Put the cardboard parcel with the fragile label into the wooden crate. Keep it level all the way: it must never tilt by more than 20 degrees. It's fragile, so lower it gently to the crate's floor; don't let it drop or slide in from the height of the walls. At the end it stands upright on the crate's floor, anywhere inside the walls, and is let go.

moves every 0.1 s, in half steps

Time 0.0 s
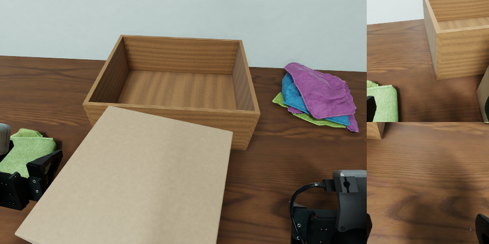C547 R560595292515563576599486493092 L435579309515532593598505482091

R480494509502486504460 L510502497498512500460
R461490516506470506460 L518504493496524502460
R445484521509458510460 L530508490494538502460
R435484519507450510460 L541504488496548504460
R427486516507446512460 L551496485498554504460
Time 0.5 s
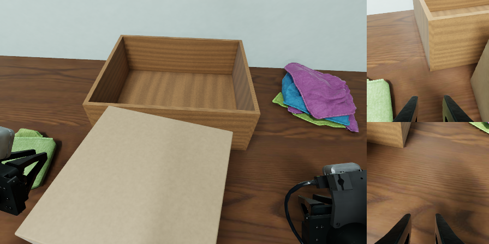C547 R554593294499560580599489509012 L436584308525539589596502471010

R423482514509444512479 L553486485502556504479
R422480508511444511500 L551478485506556504500
R424482504509444512500 L547472488508556504500
R424480498509444514500 L547470488510556505500
R424480494509444514500 L543470488512554505500
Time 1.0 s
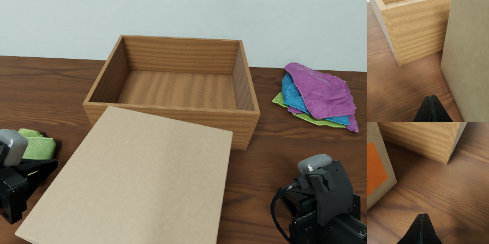C547 R542591295470556578592494539000 L443586305550545574584498445000

R423476488511444513500 L539470488514552505500
R425474486513444513500 L538472490514552505500
R429474482513448513500 L534470494516548505500
R435476479511452511500 L528470497518544505500
R441478479509458512500 L524470499518538503500
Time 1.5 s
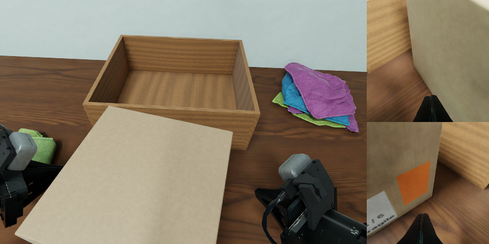C547 R530588293446549568577496564000 L448587302567547557567496426000

R451482482509464510500 L520470501518532503500
R461482484506470508500 L518470503518528503500
R467486484504474508500 L516472505516524501500
R469488486504478506500 L514474505514522499500
R471486487506478506500 L514474505514520499500
